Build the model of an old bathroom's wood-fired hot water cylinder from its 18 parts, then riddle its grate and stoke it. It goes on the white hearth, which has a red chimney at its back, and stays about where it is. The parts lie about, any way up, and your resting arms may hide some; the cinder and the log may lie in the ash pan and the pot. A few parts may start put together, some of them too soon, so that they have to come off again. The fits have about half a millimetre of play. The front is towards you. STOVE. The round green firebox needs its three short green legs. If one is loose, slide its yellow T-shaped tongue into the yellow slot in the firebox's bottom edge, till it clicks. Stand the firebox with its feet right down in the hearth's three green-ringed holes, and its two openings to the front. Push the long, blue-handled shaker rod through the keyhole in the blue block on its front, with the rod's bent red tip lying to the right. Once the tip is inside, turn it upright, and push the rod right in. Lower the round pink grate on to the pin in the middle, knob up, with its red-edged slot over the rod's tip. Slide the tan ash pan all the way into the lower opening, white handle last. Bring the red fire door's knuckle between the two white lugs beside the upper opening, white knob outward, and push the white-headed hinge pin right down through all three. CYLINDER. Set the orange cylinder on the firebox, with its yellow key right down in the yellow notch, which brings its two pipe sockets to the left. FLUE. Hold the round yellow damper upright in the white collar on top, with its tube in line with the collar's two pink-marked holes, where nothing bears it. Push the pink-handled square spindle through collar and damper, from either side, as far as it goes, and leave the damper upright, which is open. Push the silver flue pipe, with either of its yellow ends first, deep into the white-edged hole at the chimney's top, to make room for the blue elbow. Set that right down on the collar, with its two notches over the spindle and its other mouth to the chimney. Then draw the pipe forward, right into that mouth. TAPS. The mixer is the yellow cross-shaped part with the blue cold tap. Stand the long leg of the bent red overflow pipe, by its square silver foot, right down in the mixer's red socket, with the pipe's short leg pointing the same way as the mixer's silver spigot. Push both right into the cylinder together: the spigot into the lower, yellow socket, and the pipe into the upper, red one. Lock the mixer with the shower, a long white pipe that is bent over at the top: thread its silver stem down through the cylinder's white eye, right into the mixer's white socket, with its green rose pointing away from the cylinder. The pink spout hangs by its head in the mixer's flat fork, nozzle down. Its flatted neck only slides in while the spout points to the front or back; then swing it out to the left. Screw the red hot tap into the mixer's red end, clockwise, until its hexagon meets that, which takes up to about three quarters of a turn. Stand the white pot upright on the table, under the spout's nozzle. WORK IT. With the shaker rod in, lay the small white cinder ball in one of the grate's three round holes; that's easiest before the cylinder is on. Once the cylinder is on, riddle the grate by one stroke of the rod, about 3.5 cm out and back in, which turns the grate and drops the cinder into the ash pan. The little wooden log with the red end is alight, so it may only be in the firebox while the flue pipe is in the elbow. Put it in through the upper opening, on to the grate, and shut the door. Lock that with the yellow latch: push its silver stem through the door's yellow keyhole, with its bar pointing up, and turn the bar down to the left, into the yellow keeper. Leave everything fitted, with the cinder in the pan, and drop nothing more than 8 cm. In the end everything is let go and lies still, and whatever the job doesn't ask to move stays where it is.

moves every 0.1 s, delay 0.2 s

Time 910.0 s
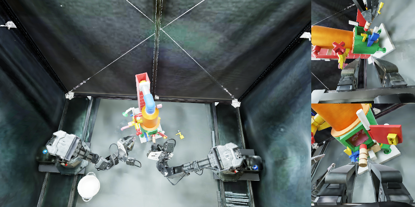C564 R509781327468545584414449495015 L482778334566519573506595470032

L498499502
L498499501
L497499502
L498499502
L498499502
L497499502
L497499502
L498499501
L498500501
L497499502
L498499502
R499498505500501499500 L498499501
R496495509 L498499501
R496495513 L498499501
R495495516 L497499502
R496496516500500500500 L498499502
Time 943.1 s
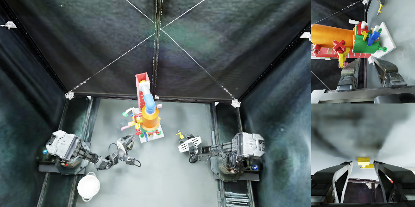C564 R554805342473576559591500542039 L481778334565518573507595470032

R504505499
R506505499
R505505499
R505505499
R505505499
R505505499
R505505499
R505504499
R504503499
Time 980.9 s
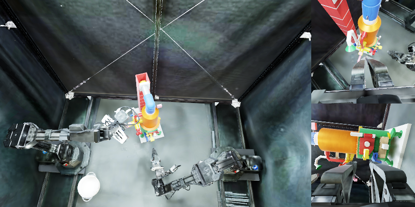C564 R508775316485498599491401497023 L474732335547574548570502428000

L508490506498499498500
L506492505
L505495504
L504498502
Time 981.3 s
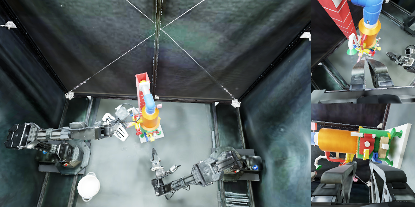C564 R508775316485498599491400497023 L475729336547575547571500429000

L504497502
L504497502
L504498502
L504497502
L504497502
L504497502
L504498502
L504497502
L504497503
L504497502
L504497502
L504497502
L504497502
L504497502
L504497502
L504498502
L503498502
L503498502
L501496506
L499494511499500498500
L499493513
L499492514498500497500
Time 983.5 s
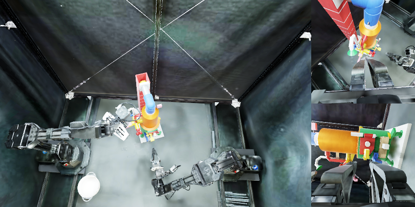C564 R508775316485498599491400497023 L475729337547575546571499429000

L498495511499500498500
L496499510
L497499505
L497500506
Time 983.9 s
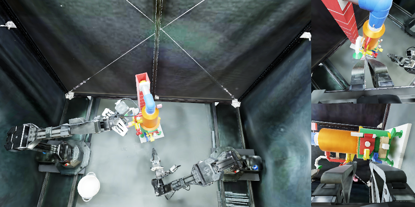C564 R508775316485498599491400497023 L474728341547576545571498430000

L497502507
L497502506
L497501507
L497501507
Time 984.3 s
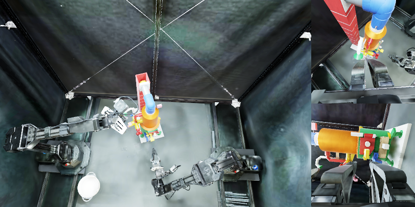C564 R508775316485498599491400497023 L473728343548575545571497430000

L497502506
L499501504
L501500502
hold
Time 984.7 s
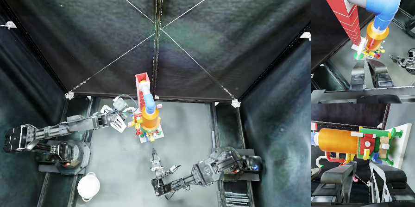C564 R508775316485498599491400497023 L473728345548575545571497430000

hold
hold
hold
hold
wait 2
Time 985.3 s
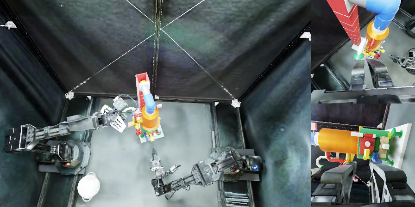C564 R508775316485498599491400497023 L473728345548575545571497430000

hold
L500494492
L499488483500500499500
L495491471501498499528
L491497462502496499528
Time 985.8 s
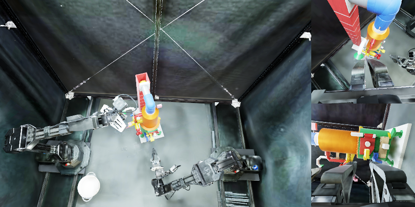C564 R508775316485498599491400497023 L472727345547575546572498430000

L491501468502497500519
L488509470502497500500
L485515470503496500500
L484516466503496500500
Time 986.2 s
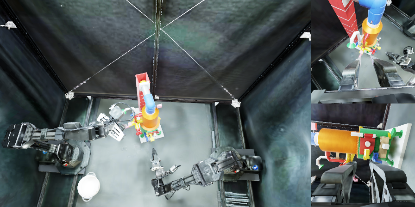C564 R508775316485498599491400497023 L470726334546574548575497433028

L483519465503497501500
L482521467503497501500
L482521469504497500500
L483522469504497500500
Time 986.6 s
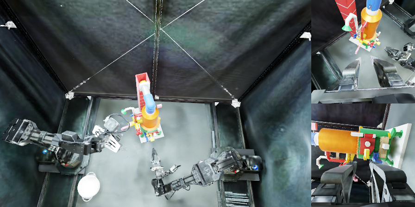C564 R508775316485498599491400497023 L465732322544573552578496438028

L482524469503497501500
L483524470504497501500
L483525471504497502500
L482526470504497501500
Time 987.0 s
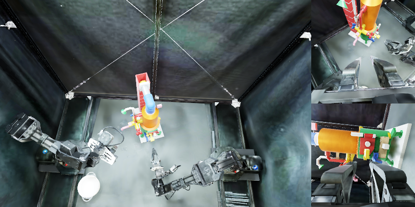C564 R508775316485498599491400497023 L459739311543572555581496442028

L482526471503497501500
L482526471504498501500
L481526471504497501500
L481526472504498501500
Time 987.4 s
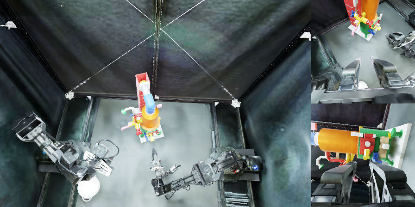C564 R508775316485498599491400497023 L454747300541571557584496445028

L481526473504498501500
L481526473504497501500
L481525474504497501500
L481524473504497500500
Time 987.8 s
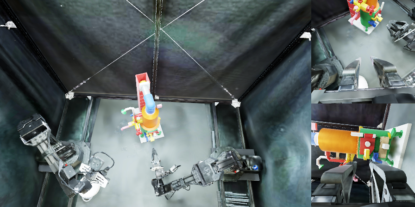C564 R508775316485498599491400497023 L449756289539570560586497448028

L482523471503497500500
L483521469502498499500
L484521469502497499500
L483522469502497499500
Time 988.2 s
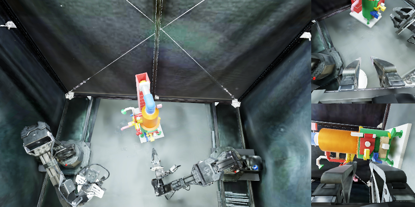C564 R508775316485498599491400497023 L443765279536569563588498452028

L482522471502497499500
L481522470503498500500
L482521470503497499500
L483519472502497499500
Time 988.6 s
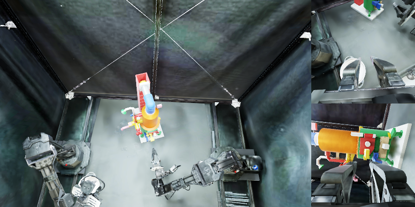C564 R508775316485498599491400497023 L437774268534568565590498456028

L487512481
L489509484502499499500
L490508486
L489508485502498499500
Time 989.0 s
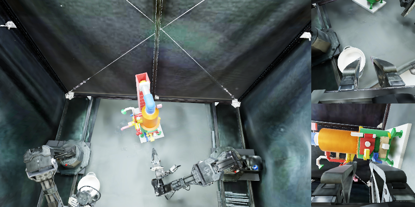C564 R508775316485498599491400497023 L433781259532567567591499458028

L490506488
L492504490
L493502492
L493502493
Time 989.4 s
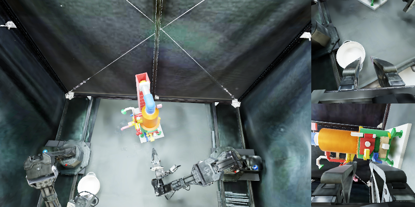C564 R508775316485498599491400497023 L430784255531566568592499460028

L492502494501499499500
L493501494
L494499496
L495497498
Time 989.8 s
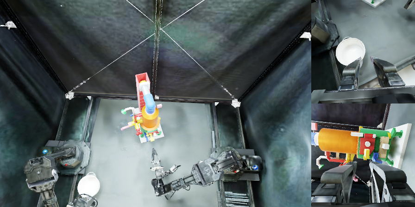C564 R508775316485498599491400497023 L429786252530566569592499461028

L497496501
L497496502
L497496501
L497496501
L497496501
L497496501
L498497501
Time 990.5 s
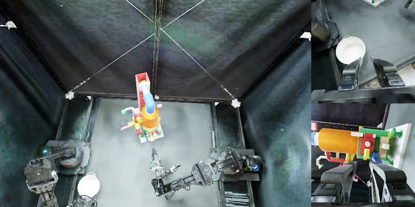C564 R508775316485498599491400497023 L429787251530566569592499461028

L498498501
L498497501
L499497501
L499497501
L498497501
L498498501
L499498501
L498497501
L499498501
L503503510500499499500
L507508518500498499500
L507509519
L507508520
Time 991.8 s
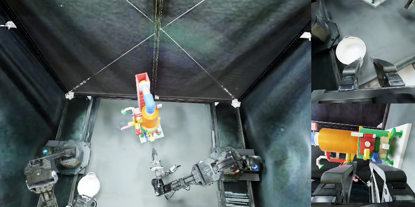C564 R508775316485498599491400497023 L429788252530565569592498461028

L506507518
L505506516
L504505514
L503502511
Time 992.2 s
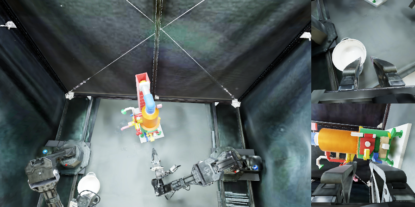C564 R508775316485498599491400497023 L431791257530565570592498462028

L503501510
L503502510
L502503511
L503503511
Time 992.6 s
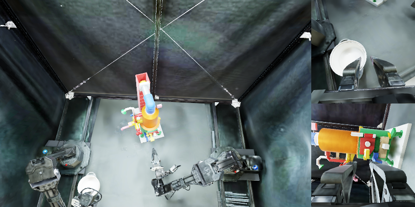C564 R508775316485498599491400497023 L432793260530565570592498462028

L501501508
L500500505
L500499505
L499499505
